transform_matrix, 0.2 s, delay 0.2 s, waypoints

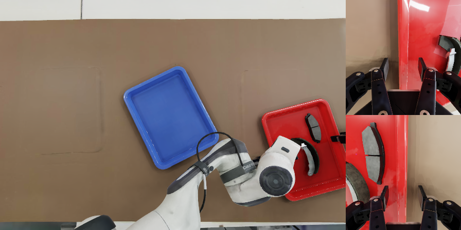R 442 -610 30, -9 34 -94, 23 -91 -35, 52. L 379 -367 29, 10 -40 -91, 23 -88 41, 53. Camera 441 -4 865, 11 1 -99, -1 -100 -1
right matrix: 0.968 0.234 -0.091 0.442 0.252 -0.908 0.335 -0.610 -0.004 -0.347 -0.938 0.030; gripper: 0.052
left matrix: 0.969 0.228 0.101 0.379 0.249 -0.882 -0.399 -0.367 -0.002 0.412 -0.911 0.029; gripper: 0.053

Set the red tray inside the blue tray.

right matrix: 0.970 0.228 -0.085 0.441 0.243 -0.910 0.334 -0.609 -0.001 -0.345 -0.939 0.031
left matrix: 0.969 0.226 0.097 0.379 0.246 -0.886 -0.392 -0.367 -0.002 0.404 -0.915 0.029; gripper: 0.052
